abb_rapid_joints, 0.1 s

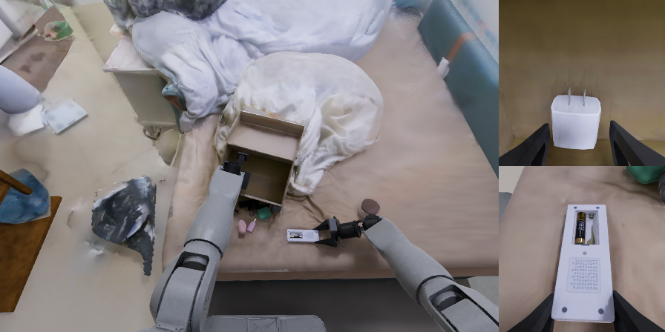R joints -15 -25 31 39 2 38 65, 447 -209 15, -1 85 -53, 100 1 1, 46. L joints 22 -3 -10 -46 -9 45 9, 669 98 62, 37 -11 -92, -29 -96 -1, 49. Torso joints -351. Base. Camera 161 61 976, 54 -1 -84, 0 -100 0
T_ROB_R: MoveAbsJ [-14.5,-24.6,30.8,38.5,1.6,37.5,65.3], vmax, fine, tool0;
T_ROB_R: g_MoveTo 45.5;
T_ROB_L: MoveAbsJ [22.0,-3.0,-9.6,-45.8,-9.3,44.8,9.5], vmax, fine, tool0;
T_ROB_L: g_MoveTo 49.4;
Set_torso [-350.6];
Set_base [0.0,0.0,0.0];

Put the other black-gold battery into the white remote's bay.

T_ROB_R: g_MoveTo 32.4;
T_ROB_L: MoveAbsJ [22.2,-3.1,-9.6,-45.8,-9.2,44.8,9.5], vmax, fine, tool0;
T_ROB_L: g_MoveTo 52.2;
